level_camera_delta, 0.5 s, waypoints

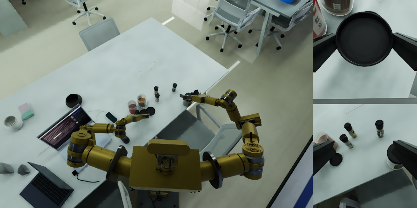R 240 1144 713, -43 68 59, 90 27 35, 90. L -92 1350 640, 35 77 54, 94 -27 -23, 83. Camera 1423, 1 88 48, 100 -1 0

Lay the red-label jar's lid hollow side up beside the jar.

R565610498509535472501 L480560492505519531460
